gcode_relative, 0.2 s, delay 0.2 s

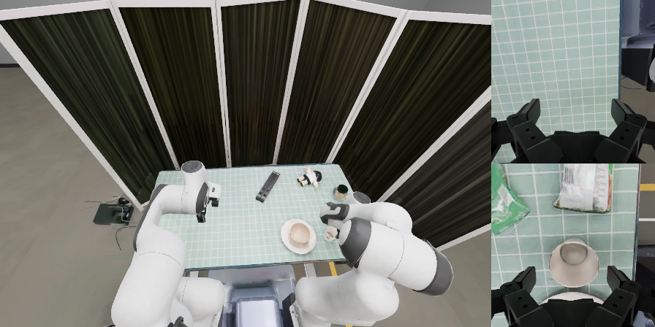R 356 -431 109, 1 0 -100, -100 -4 -1, 85. L 333 247 314, 0 1 -100, -100 0 0, 85. Camera -99 55 1153, 66 1 -75, 3 -100 1

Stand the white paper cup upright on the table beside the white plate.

T1 G91 G1 X-0.7 Y0.0 Z4.1 A0.0 B0.0 C0.0 S85.0
